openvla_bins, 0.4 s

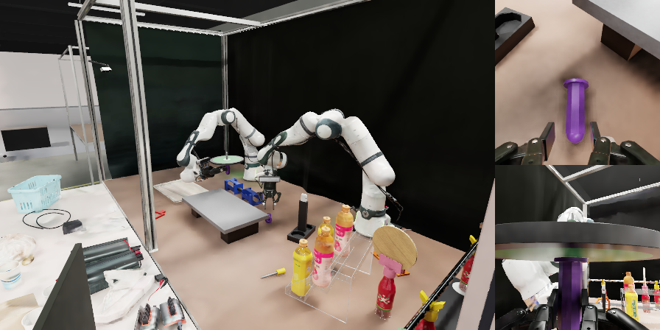R -129 23 1708, 86 -17 -47, -43 24 -87, 28. L 128 251 1629, -5 94 -33, -100 -2 9, 44. Camera 755, 0 -96 -28

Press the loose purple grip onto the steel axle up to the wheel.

128 128 128 128 128 128 0 128 142 123 129 127 128 129
